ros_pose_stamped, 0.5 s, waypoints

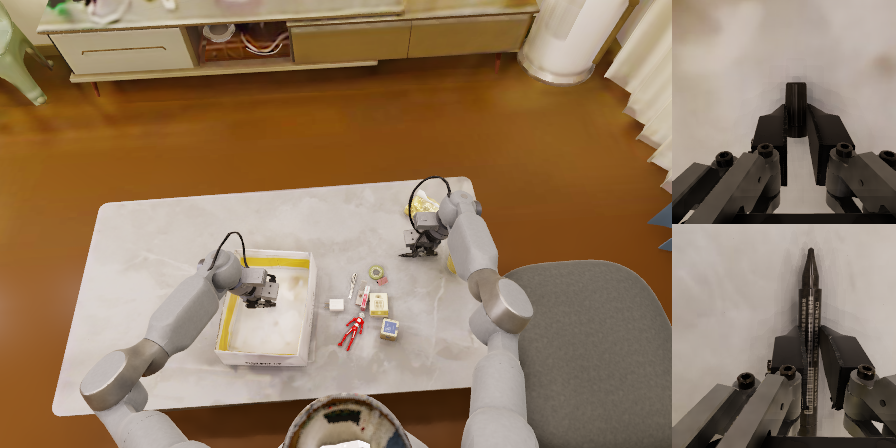R 631 -267 12, 4 26 -97, 100 -2 3, 13. L 501 199 15, -1 -27 -96, -98 17 -4, 14. Camera 28 0 1331, 49 -2 -87, -7 -100 -2
right_pose: {position: {x: 0.6305, y: -0.2673, z: 0.0118}, orientation: {x: -0.705, y: -0.697, z: -0.104, w: 0.079}}
right_gripper: {position: 0.0131}
left_pose: {position: {x: 0.5012, y: 0.1992, z: 0.0152}, orientation: {x: 0.636, y: -0.760, z: 0.100, w: 0.090}}
left_gripper: {position: 0.0144}

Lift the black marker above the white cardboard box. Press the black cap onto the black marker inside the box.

right_pose: {position: {x: 0.6089, y: -0.2219, z: 0.0864}, orientation: {x: -0.729, y: -0.645, z: -0.180, w: 0.140}}
right_gripper: {position: 0.0000}
left_pose: {position: {x: 0.5001, y: 0.1942, z: 0.1457}, orientation: {x: 0.643, y: -0.750, z: 0.114, w: 0.104}}
left_gripper: {position: 0.0000}
